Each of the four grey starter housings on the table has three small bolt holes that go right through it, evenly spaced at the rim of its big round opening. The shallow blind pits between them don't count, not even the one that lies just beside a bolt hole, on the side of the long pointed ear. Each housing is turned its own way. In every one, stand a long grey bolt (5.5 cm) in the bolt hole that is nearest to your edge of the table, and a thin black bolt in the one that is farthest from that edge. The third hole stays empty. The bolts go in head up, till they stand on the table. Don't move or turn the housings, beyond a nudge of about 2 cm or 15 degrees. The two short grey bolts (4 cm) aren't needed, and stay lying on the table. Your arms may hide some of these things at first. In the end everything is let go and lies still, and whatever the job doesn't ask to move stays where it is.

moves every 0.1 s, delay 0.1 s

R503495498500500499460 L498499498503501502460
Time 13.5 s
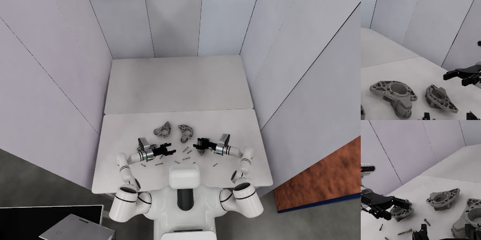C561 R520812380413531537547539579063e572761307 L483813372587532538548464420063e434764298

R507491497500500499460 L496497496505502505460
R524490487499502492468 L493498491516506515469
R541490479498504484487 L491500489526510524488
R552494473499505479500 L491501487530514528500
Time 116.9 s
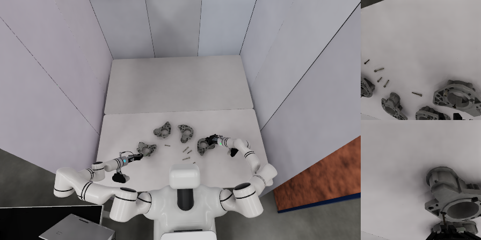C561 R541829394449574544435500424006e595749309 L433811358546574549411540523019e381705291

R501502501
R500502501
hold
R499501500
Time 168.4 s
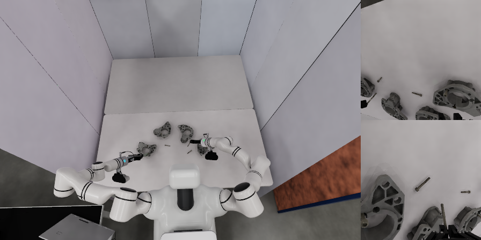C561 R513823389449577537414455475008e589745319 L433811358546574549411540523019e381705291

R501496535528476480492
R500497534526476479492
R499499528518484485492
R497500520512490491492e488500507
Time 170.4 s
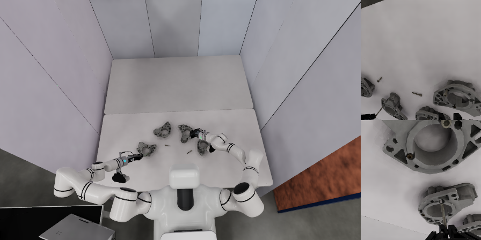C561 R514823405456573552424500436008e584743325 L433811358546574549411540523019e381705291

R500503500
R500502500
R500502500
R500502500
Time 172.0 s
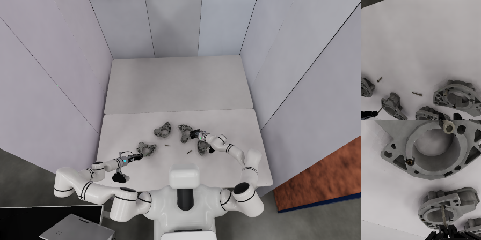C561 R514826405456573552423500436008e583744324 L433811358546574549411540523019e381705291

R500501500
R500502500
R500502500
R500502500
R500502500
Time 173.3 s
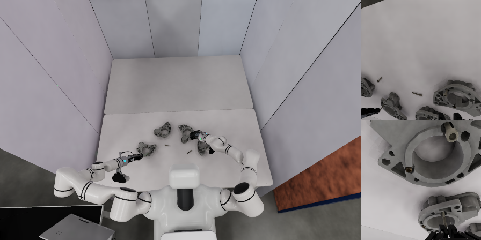C561 R514830405456573552423500436008e581745324 L433811358546574549411540523019e381705291

R499505500
R499506501
R499504500
R499503500
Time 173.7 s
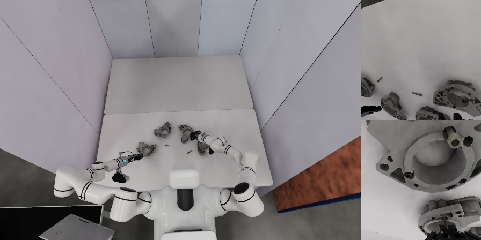C561 R514832405456573552423500436008e580746324 L433811358546574549411540523019e381705291

R499504501
R500503500500500500514
R499500501500500500512
R499499501500500500510
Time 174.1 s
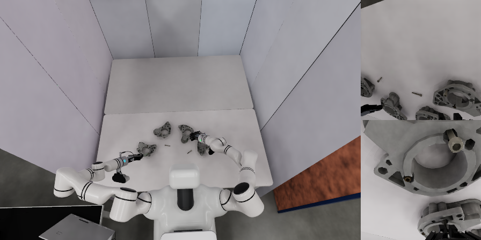C561 R514833405456573552423500436013e579746324 L433811358546574549411540523019e381705291

hold
hold
hold
R501497499
R502494497
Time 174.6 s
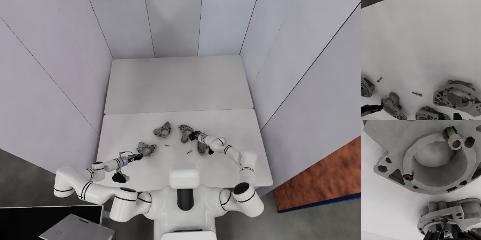C561 R514833404456573552423500436019e580746324 L433811358546574549411540523019e381705291

R507483493
R511475490
R515470489
R517469487
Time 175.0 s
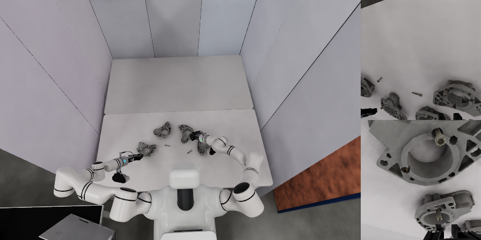C561 R515824401456573552423499436019e587744322 L433811358546574549411540523019e381705291

R516472488
R515476490
R510485494
R507492497
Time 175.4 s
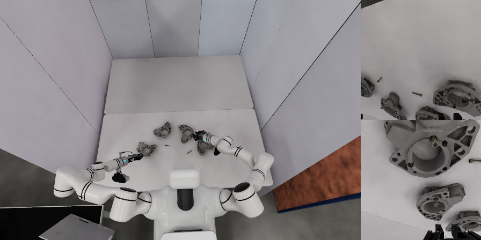C561 R519815397456573552424499436019e594741319 L433811358546574549411540523019e381705291

R504497499
R502499500
hold
hold
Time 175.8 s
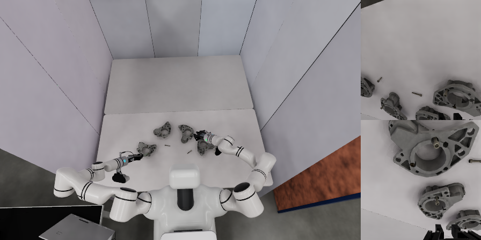C561 R521813396456573552423500436019e596740318 L433811358546574549411540523019e381705291

hold
hold
hold
hold
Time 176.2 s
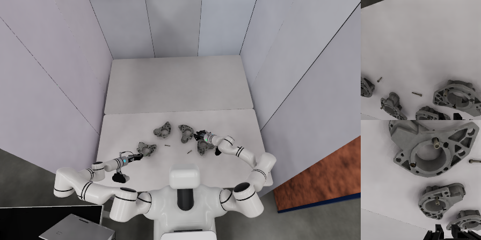C561 R521813396456573552423500436019e596740318 L433811358546574549411540523019e381705291

hold
hold
hold
hold
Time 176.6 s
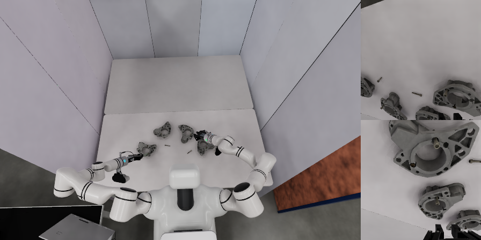C561 R521813396456573552423500436019e596740318 L433811358546574549411540523019e381705291

hold
hold
hold
hold
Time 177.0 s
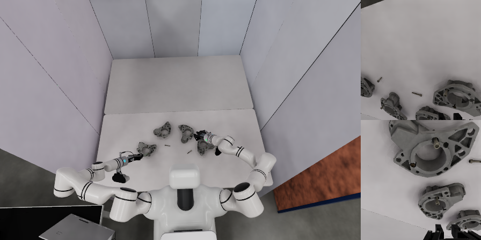C561 R521813396456573552423500436019e596740318 L433811358546574549411540523019e381705291

done
